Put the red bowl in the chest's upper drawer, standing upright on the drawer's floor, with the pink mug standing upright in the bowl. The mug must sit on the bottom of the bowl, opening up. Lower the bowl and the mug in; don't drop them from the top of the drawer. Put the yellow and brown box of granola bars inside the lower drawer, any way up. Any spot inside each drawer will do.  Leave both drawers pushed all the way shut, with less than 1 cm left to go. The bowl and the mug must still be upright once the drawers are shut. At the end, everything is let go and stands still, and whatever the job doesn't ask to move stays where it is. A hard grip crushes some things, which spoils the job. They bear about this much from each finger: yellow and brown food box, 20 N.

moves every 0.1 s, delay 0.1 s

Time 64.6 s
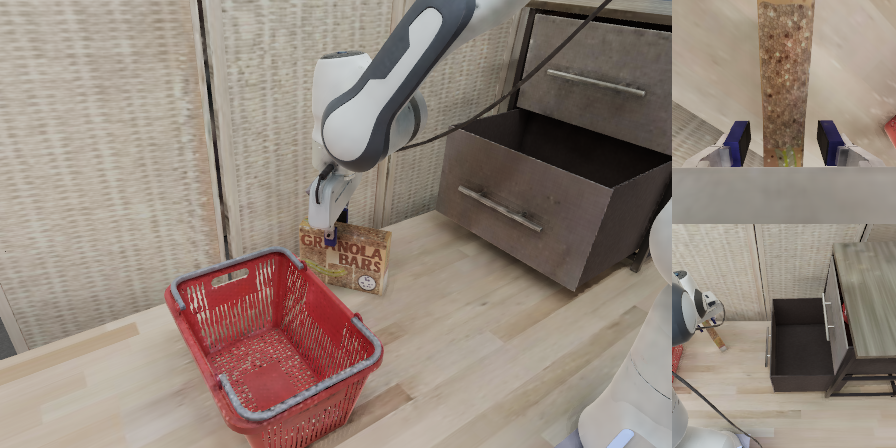C532 R500613425501600499531500595057e570482371

R498508501501501500495
R499506501501500500492
R499505501500500500492
R499502502500500500492
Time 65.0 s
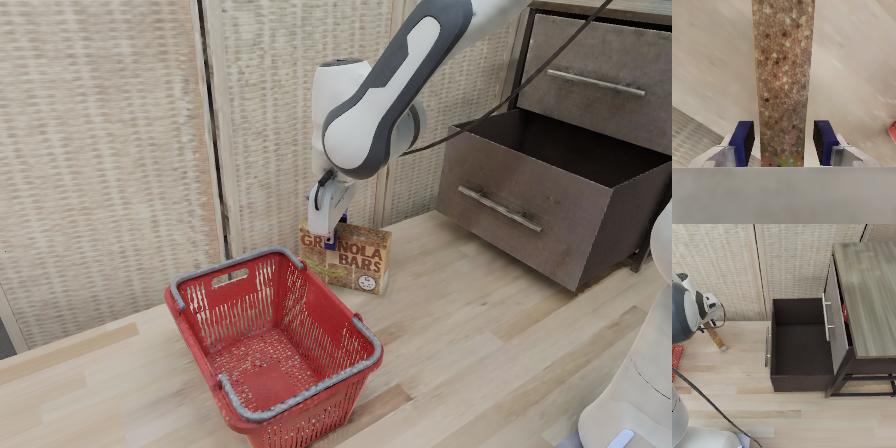C532 R500615425501600500531500595047e570483372

R499502502500500500492
R499501501500500500492
R499502501500500500492
R499501501500500500492
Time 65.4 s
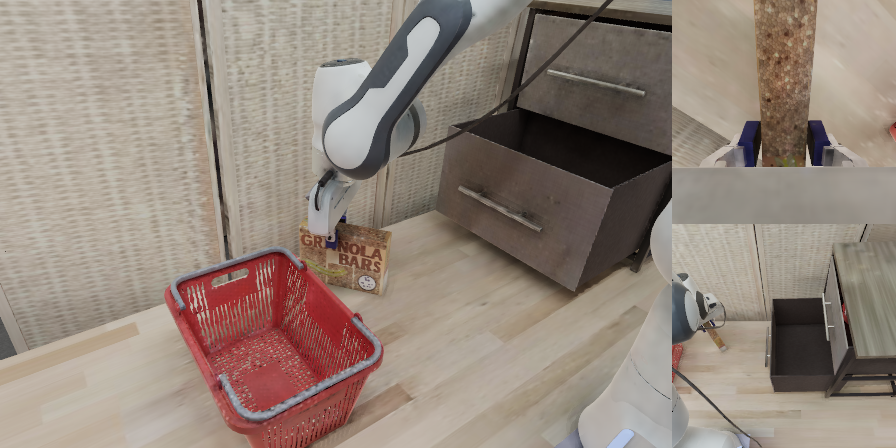C532 R499615425501600500531500595036e569483372

R499501501500500500492
R499501501500500500492
R499501501500500500494
hold
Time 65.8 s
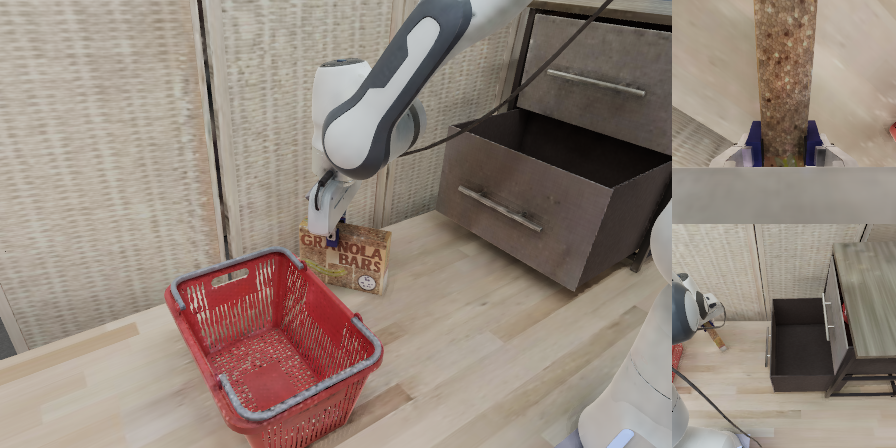C532 R499615425501600500531500595027e569483372

hold
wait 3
R500493500
R500485500
R506470501
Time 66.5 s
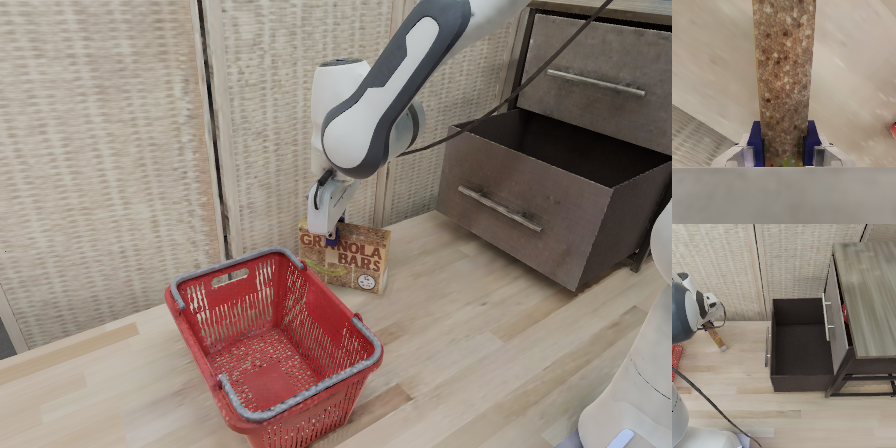C532 R499613426501600500531500595026e571482370

R512460501501501499500
R528456505501502496500
R537458506501502495500
R543459510501503495500
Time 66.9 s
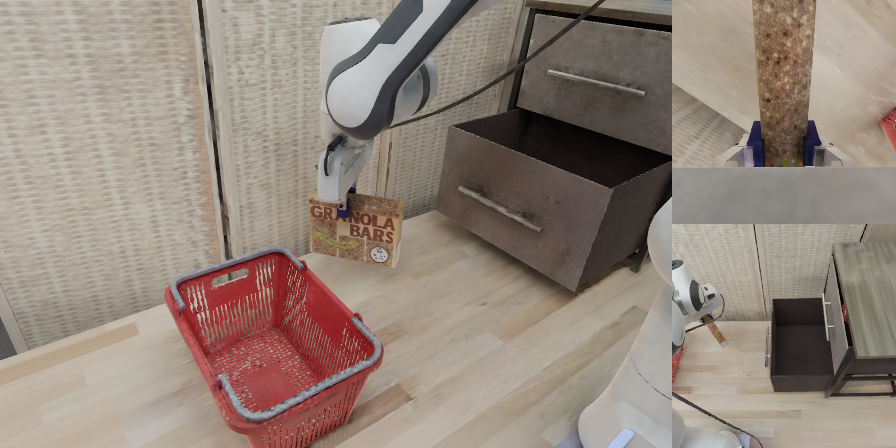C532 R508596428506600501533497594026e577476360

R543459512502504496500
R541460512502504496500
R541461513501505497500
R542462514501505497500
